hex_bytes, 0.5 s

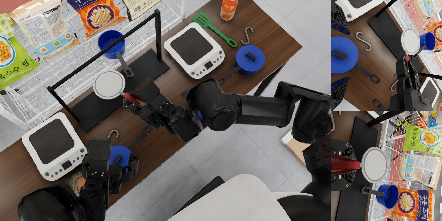R -113 920 347, -62 60 51, 63 -1 78, 16. L -142 902 175, 4 79 61, 100 1 -8, 85. Camera 1040, 0 95 32, 100 0 0

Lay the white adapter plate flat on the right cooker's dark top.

71397159E800800800FFF925947A427367C6926152
